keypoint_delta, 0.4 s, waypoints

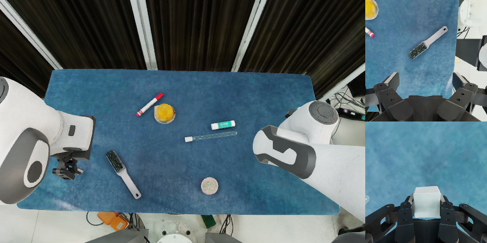R 338 837 210, 0 100 -1, 77 -1 -64, 34. L -264 605 135, 1 100 -2, -2 -2 -100, 85. Camera 907, 0 94 35, 100 0 0

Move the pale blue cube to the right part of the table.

R530526491526500481475501524
